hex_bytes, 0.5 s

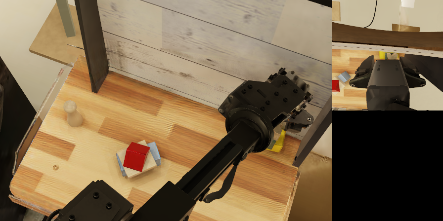R 139 659 285, 10 96 27, 95 -2 -31, 56. Camera 771, 0 91 41, 100 0 0

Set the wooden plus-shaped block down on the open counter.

7F480081380080080001C
